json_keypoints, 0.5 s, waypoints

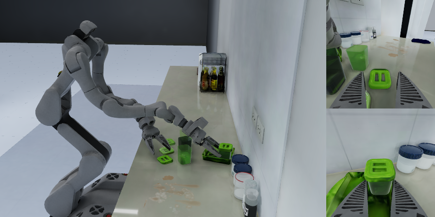R 782 -236 50, 81 -22 -54, -26 -97 0, 67. L 463 -244 46, 53 -75 -40, -82 -57 0, 91. Camera 643 -1827 873, -10 93 -34, 99 11 0
{"right": {"points": [685.2, -210.2, 115.2, 793.6, -194.3, 49.8, 771.2, -278.4, 50.0]}, "left": {"points": [399.8, -153.9, 93.0, 417.6, -275.9, 45.4, 508.3, -212.6, 45.7]}}

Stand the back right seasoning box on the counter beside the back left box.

{"right": {"points": [679.4, -206.4, 161.8, 782.5, -210.3, 96.4, 770.7, -254.8, 96.5]}, "left": {"points": [399.8, -153.9, 93.0, 416.6, -276.5, 45.4, 509.2, -212.0, 45.7]}}
